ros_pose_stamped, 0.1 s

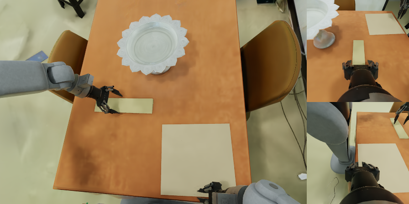R 123 -204 37, 0 50 -87, 100 1 0, 19. L 470 149 27, -2 -49 -87, -100 1 2, 84. Camera 159 -186 849, 36 20 -91, 8 -98 -18
right_pose: {position: {x: 0.1232, y: -0.2040, z: 0.0374}, orientation: {x: -0.680, y: -0.687, z: -0.181, w: 0.182}}
right_gripper: {position: 0.0188}
left_pose: {position: {x: 0.4700, y: 0.1493, z: 0.0272}, orientation: {x: 0.684, y: -0.685, z: 0.173, w: 0.184}}
left_gripper: {position: 0.0841}

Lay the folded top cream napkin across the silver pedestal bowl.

right_pose: {position: {x: 0.1171, y: -0.2073, z: 0.0323}, orientation: {x: -0.667, y: -0.699, z: -0.178, w: 0.185}}
right_gripper: {position: 0.0203}
left_pose: {position: {x: 0.4731, y: 0.1492, z: 0.0252}, orientation: {x: 0.674, y: -0.694, z: 0.174, w: 0.184}}
left_gripper: {position: 0.0849}
